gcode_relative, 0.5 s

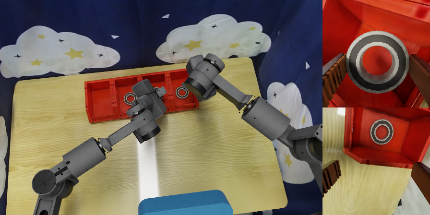R 534 -136 144, 22 2 -97, 95 21 22, 68. L 544 6 77, 47 -24 -85, -83 -44 -34, 54. Camera 145 35 1051, 33 -4 -94, -12 -99 0

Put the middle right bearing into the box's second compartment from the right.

T2 G91 G1 X8.7 Y-2.3 Z-14.5 A0.0 B0.0 C0.0 S40.0
